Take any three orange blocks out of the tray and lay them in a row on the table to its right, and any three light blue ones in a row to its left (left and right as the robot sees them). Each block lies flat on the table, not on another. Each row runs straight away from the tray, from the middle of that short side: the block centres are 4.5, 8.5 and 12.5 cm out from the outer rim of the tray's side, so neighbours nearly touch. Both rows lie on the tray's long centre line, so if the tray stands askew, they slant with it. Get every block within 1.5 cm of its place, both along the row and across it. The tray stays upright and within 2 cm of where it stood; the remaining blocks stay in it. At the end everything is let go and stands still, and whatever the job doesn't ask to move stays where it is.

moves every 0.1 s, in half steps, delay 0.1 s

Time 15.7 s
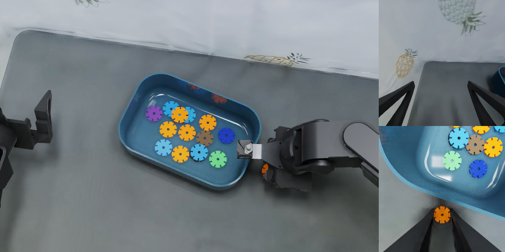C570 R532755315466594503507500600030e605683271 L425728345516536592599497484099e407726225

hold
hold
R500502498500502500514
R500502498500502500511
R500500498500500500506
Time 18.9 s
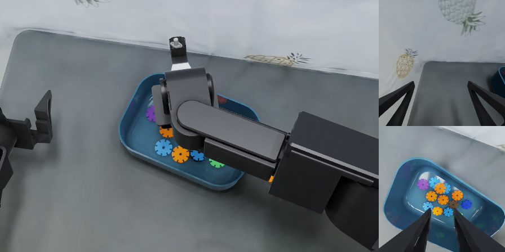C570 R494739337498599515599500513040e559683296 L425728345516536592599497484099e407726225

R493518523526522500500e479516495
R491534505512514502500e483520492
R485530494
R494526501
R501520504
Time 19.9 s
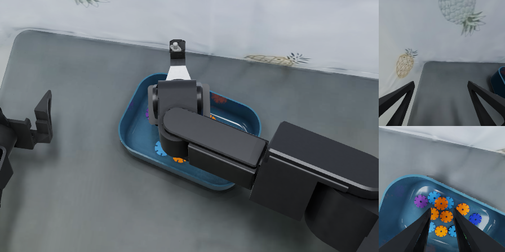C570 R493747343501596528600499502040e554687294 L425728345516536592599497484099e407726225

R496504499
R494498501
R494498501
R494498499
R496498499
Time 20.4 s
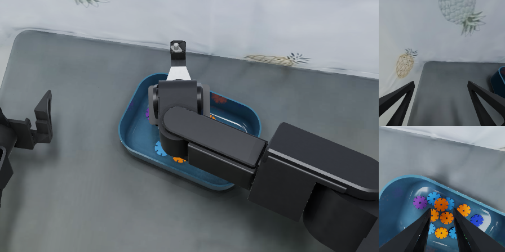C570 R493748343500596527600499502040e553688294 L425728345516536592599497484099e407726225

hold
hold
R498512502500498500500
R499522504500496500500
R503526504498498500500
R505522503498498498500
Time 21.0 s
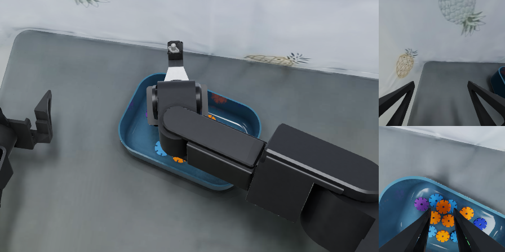C570 R492750343499596527600500504040e553689293 L425728345516536592599497484099e407726225

R505516505
R503510504
R502514500
R502516500
R502516500
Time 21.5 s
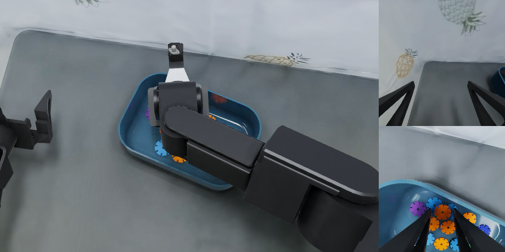C570 R492754344499596527600499505040e552690293 L425728345516536592599497484099e407726225

R502508500
R502504500
R504504499
R504504499
R504504499
R504504499
R504502499
R504502499
R504502499
R504502499
hold
R502500498
R500496500
R498496500500498500485
R498496500500498500485
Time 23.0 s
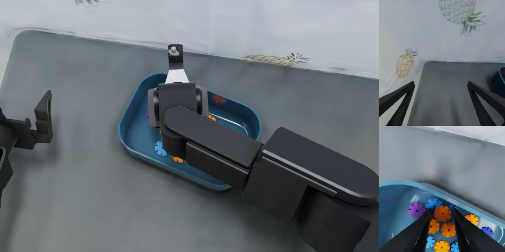C570 R492755344499596527600500505037e551691292 L425728345516536592599497484099e407726225

R500496500500500500492
R500496500
R498496500
R498496500
R499466494500498500506
R498436488
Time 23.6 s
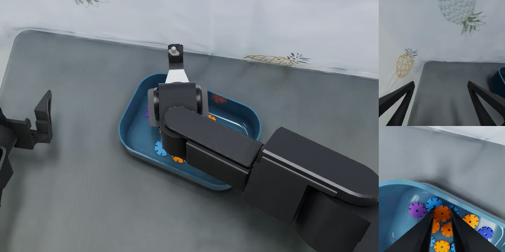C570 R492754343499597525600500504030e552691292 L425728345516536592599497484099e407726225

R498444500506496501500
R498462516510496501500
R503486510
R505492509
R505492509
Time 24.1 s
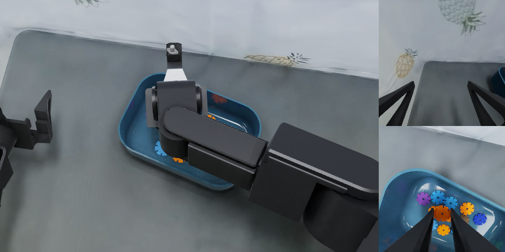C570 R491748341498597524600501505030e553688294 L425728345516536592599497484099e407726225

R505492509
R505492507
R503492506
R501494506
R501496504
hold
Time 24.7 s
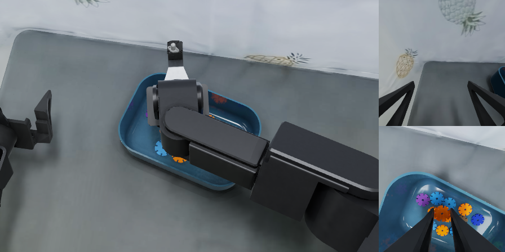C570 R492747342498597526600500505030e555687294 L425728345516536592599497484099e407726225

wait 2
R524480482498486500500
R547460463498472500500
R563454463500470500500
R553458460498470500500
R527470464498476502500
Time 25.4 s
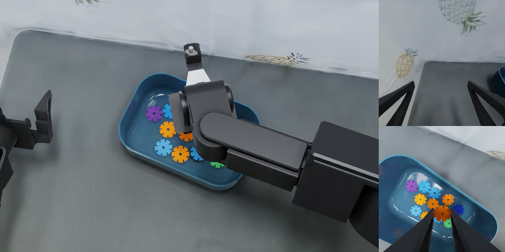C570 R503741337496597525598499521030e569683293 L425728345516536592599497484099e407726225

R529476462498476502500
R542480456496472501500e569466486
R548486465496480499500e561464487
R551488475500480498500
R545494463496474501500
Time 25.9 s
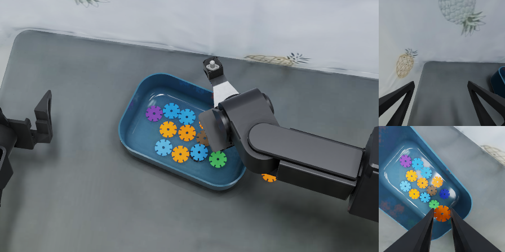C570 R514736329491597522591499542030e586675289 L425728345516536592599497484099e407726225

R543498463494480501500
R554500470498482500500
R552498466498474500500
R548500467496480499500
R551510473498484498500
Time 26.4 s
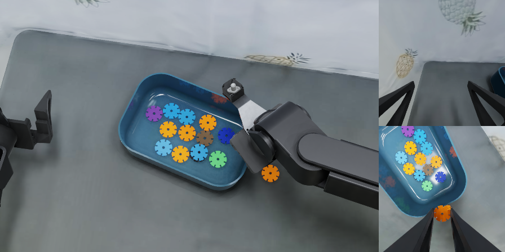C570 R526736321488598517579499561030e600671282 L425728345516536592599497484099e407726225

R550518467498476500500
R544518469496480499500
R545534477495484497500
R532544483498478498500
R534548485497484496500
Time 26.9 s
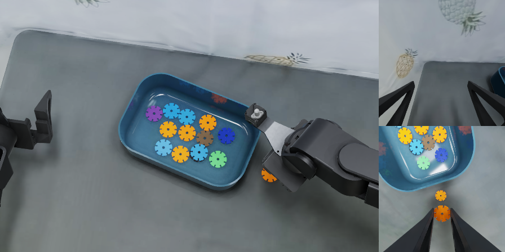C570 R535740314484598513564500577030e609667275 L425728345516536592599497484099e407726225

R535550489495490497500
R521546491496490499500
R513544490495494497500
R508540487495494497500
R504536485496494499500
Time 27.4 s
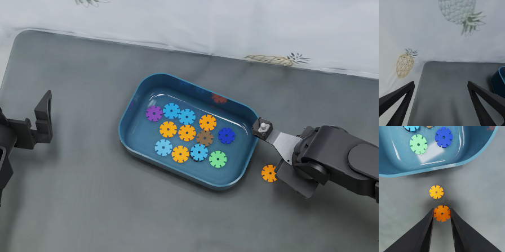C570 R541748313485598512555498584030e610667274 L425728345516536592599497484099e407726225

R504532485494496501500
R504530487
R504528487496498499500
R500528488
R498530488
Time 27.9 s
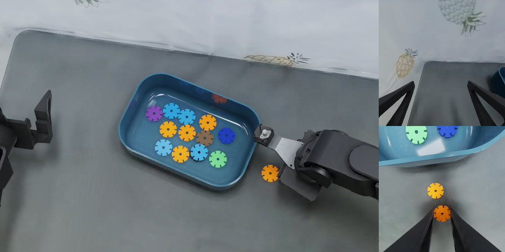C570 R542751313485598511552498586030e610668273 L425728345516536592599497484099e407726225

R496528488
R492522487
R490516487
R490514489
R492514489
R492514487
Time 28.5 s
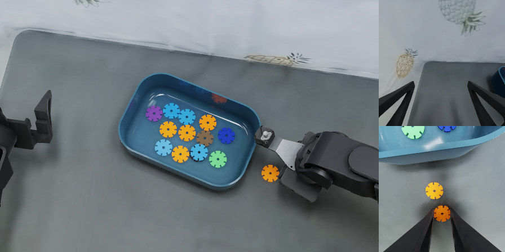C570 R543753313485598511552499586030e610669273 L425728345516536592599497484099e407726225

R495510491
R497506496
hold
hold
hold
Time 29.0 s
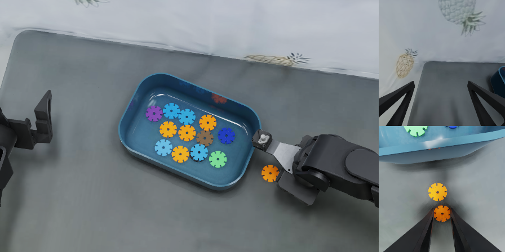C570 R542755312485598509552500586030e609670274 L425728345516536592599497484099e407726225

hold
hold
R500500500500500500514
R500500500500500500511
R500500500500500500506
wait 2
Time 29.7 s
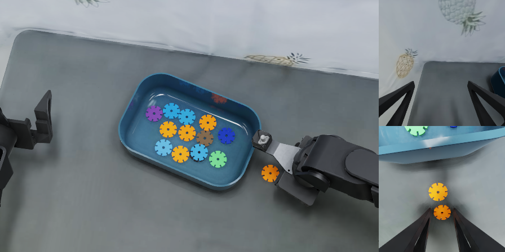C570 R542755311485598509552500586040e609670274 L425728345516536592599497484099e407726225

hold
R500482500
R500464500
R483440508503488506500
R464420519507476509500
R461412536512476510500
R452416535510474513500
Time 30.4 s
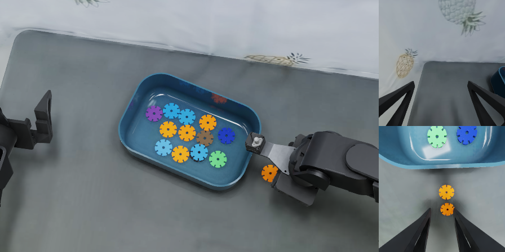C570 R538748310482598506541502591040e609667275 L425728345516536592599497484099e407726225

R440432531508474511500
R433440538510474511500e470488533
R456458531507484509500e480496519
R461476536505488507500
R452486533503480508500
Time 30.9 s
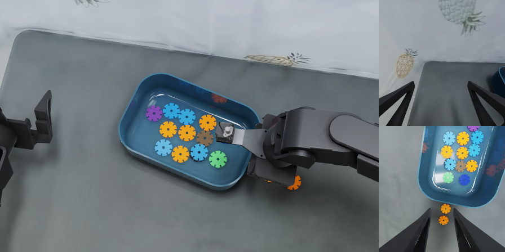C570 R524737314471596504520502598040e603663281 L425728345516536592599497484099e407726225

R456484535505488505500
R455484537507486505500
R453490537505480507500
R465490537507488505500
R456492535507486505500
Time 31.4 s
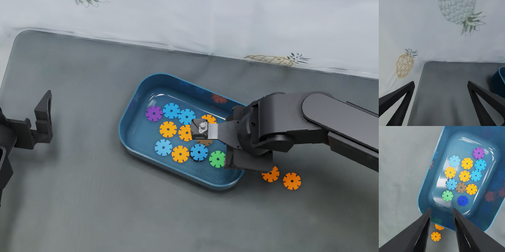C570 R511737318464593498502502600040e594665288 L425728345516536592599497484099e407726225

R452500533503480508500
R463498538505488503500
R466504529505488503500e460510518
R475512524503486506500e464512513
R470516529501492506500
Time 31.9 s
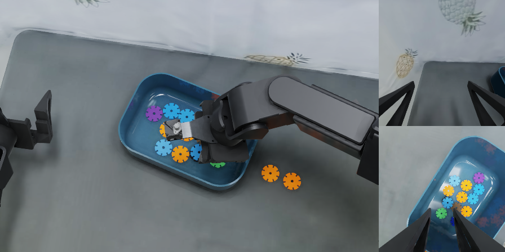C570 R501740322460592493485500599040e583666294 L425728345516536592599497484099e407726225

R475512512500494502500
R487514506
R494518503
R496522503
R492516499
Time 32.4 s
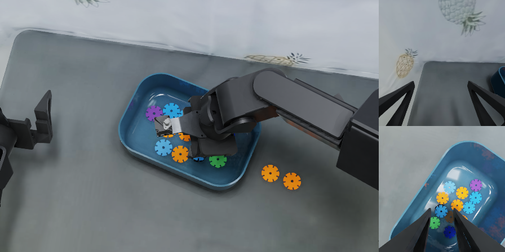C570 R496744324459591492481500598040e577669296 L425728345516536592599497484099e407726225

R492512499
R494512501
R496514501
R494514499
R498510498
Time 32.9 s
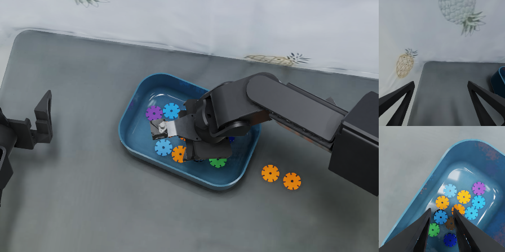C570 R494747324458591492481500598040e575671296 L425728345516536592599497484099e407726225

R500506500
hold
hold
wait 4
R494512499
R490520499498502500500
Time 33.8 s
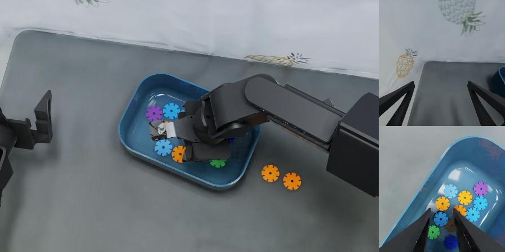C570 R494748324459591493481500598040e574672296 L425728345516536592599497484099e407726225

R487524496496504501500
R492520497
R494516499500504500500
R496512501
R497512496
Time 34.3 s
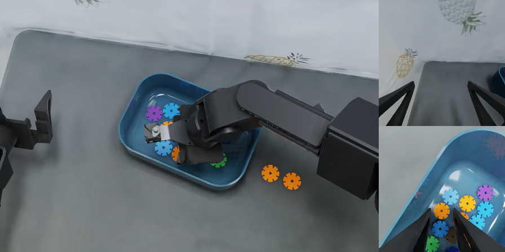C570 R492753323458591493484500599040e572675296 L425728345516536592599497484099e407726225

R498514498
R498514498
R498510498
R500506498
R502504498
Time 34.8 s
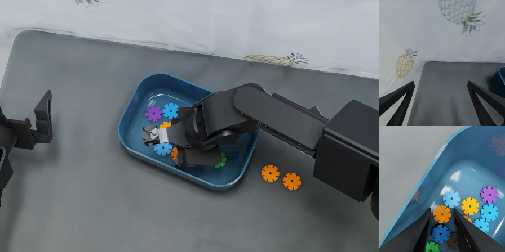C570 R491755323458590493484500599040e571676296 L425728345516536592599497484099e407726225

R502504498
R502504498
R502506498
R502504498
R502504498
R502504498
R500504498
R502504498
R502504498
R502504498
R502500498
R502498498
R500498498498500500485
R500498498498500500485
R502498498500500500492
hold
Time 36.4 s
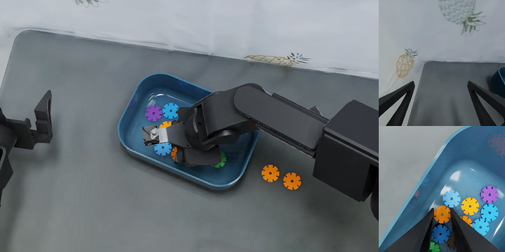C570 R491755323458590493484500599030e571676296 L425728345516536592599497484099e407726225

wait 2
R512468502500500500506
R525440505
R522444515
R512458527506500501500
R497468525507500503500
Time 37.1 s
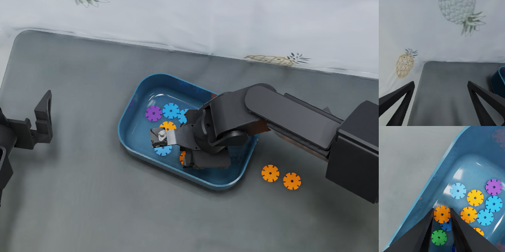C570 R495752321460591490485504599030e575674295 L425728345516536592599497484099e407726225

R495472521507500503500
R495474521507500503500
R495474521507500503500
R497478519
R499486510
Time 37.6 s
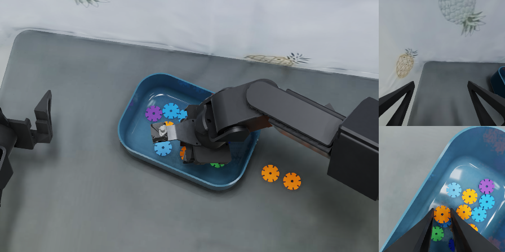C570 R495750323459591492485502599030e575673295 L425728345516536592599497484099e407726225

R501494504
hold
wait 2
R526480496498498500500
R553464490498496500500
R572454492498498498500
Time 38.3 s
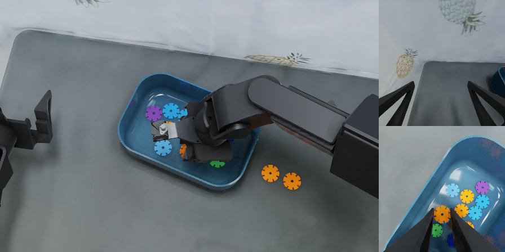C570 R496746322458590491482502598030e577671295 L425728345516536592599497484099e407726225

R573454490498498498500
R562460481498494500500
R562464479498494500500
R543478488
R544484486498498500500e539494476
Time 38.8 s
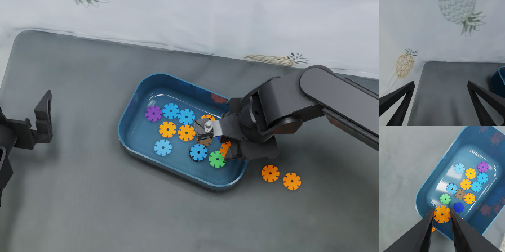C570 R514736320460591489479503598030e592663290 L425728345516536592599497484099e407726225

R555484476496496501500e546496469
R546492481
R553504478496500499500
R554504470496494501500
R543504478
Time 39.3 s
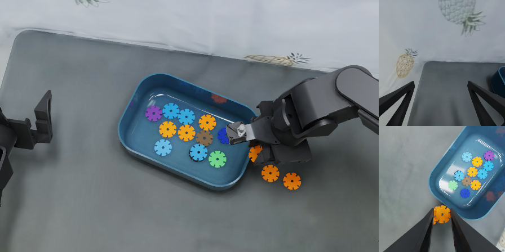C570 R525733316460591486475504597030e601660285 L425728345516536592599497484099e407726225

R552516480496500499500
R555524472
R539520476
R546536471494500499500
R546548467494494501500
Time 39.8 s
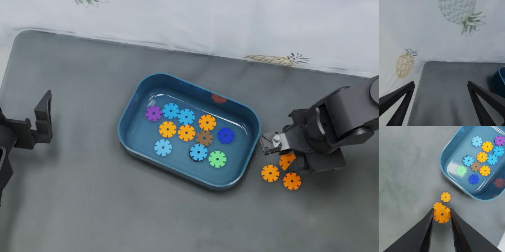C570 R538735313462591486473504596030e608660278 L425728345516536592599497484099e407726225

R532542471492500501500
R539548476492502499500
R538548480
R533548477492504501500
R529548478494502499500
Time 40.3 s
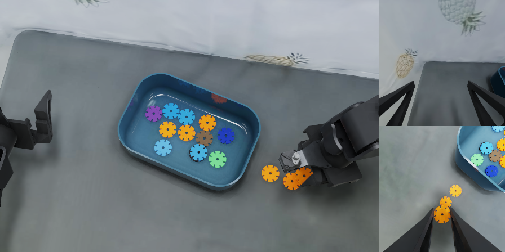C570 R545743308462591482468505595030e611665274 L425728345516536592599497484099e407726225

R522542485
R514538484494502501500
R514534484494500499500
R510532484494502499500
R508528485
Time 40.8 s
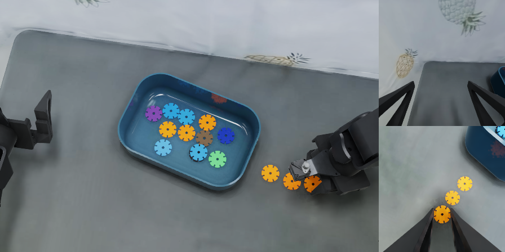C570 R550749307462591481467506594030e611668272 L425728345516536592599497484099e407726225

R508528485
R504528485
R502528488
R502526486e495506505
R498520488e495502505
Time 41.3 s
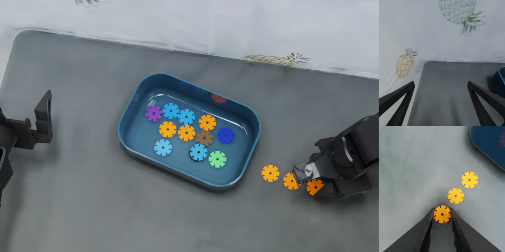C570 R551753307462590481468506595030e611670272 L425728345516536592599497484099e407726225

R504518483493496497500
R501510492
R499508496
R501508496
R501508496
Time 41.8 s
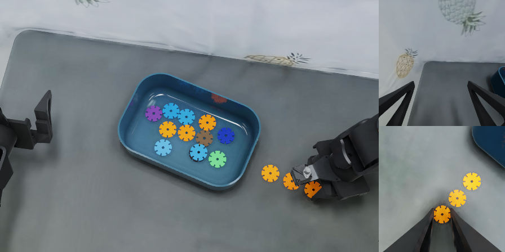C570 R551754306462590480468507594030e611670272 L425728345516536592599497484099e407726225

R501504496
R499502496
hold
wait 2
R500500500500500500514 L522502497490514501460
R500500500500500500508 L542504494480526505460
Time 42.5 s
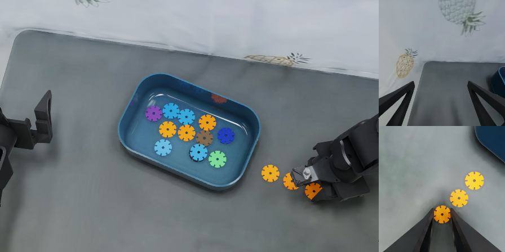C570 R551755305462590479467509594032e610670272 L426728345518538591598496482092e406726226

L546498497483532508460
L553492503485534506476
L553498501483532510492
L551502501481530511500
R498480500 L550504499481532511500
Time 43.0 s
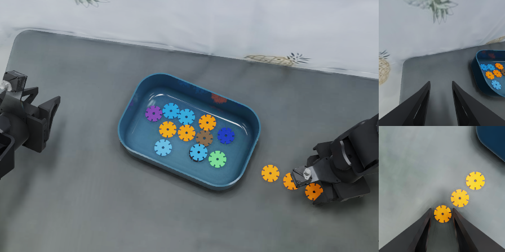C570 R551755305462590478467509594038e610670272 L438729343538555575590497456040e398721234

R500458498 L549504501484532512500
R505444503 L544506500484530514500
R508442503 L548506499484530514500
R510446499 L548506499484532516500
R509446495 L547506501486532516500
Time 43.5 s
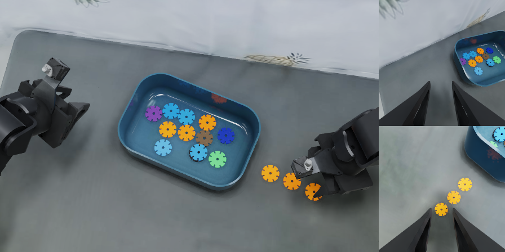C570 R550745306462590479469509595038e612664272 L452730341549570552574498432040e394716248

R508446497 L547508501486528518500
R508446497 L548510499487526520500
R508466497 L564508497483518521500
R508488497e506478497 L574508497481506523500e535486574
R507500493e504484499 L578504495488504512500e527484563
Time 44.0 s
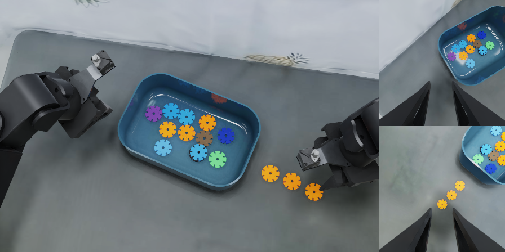C570 R550734306462590479468508594038e614657272 L462732340542585531560500420040e397712264

R509498495 L573506490488508516500
R508496499 L576510491487504520500
R508498499 L582502496491504509500
R504498499 L582510494491504507500e539480559
L570520498490502514500e535470564
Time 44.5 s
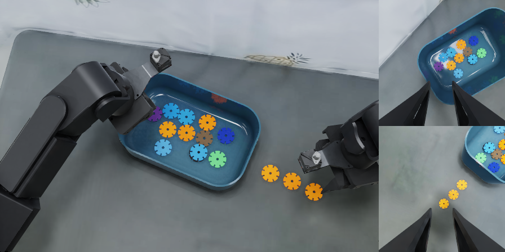C570 R551734305462590479468509594038e614655272 L479734338530593521559499419040e407711277

L552514499494506513500
L549520501503502492500
L557526500513504480500e506504499
L545532491510502482500e498500498
Re499488504 L521540489
